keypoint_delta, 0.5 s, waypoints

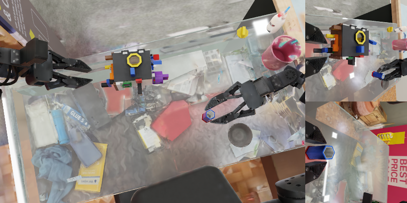R 182 921 148, -80 50 -35, -40 0 92, 36. L -188 825 245, 73 68 6, 8 0 -100, 26. Camera 961, 0 98 20, 100 0 0

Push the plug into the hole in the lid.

R537474530506499490497499507 L500501500499500505500500496
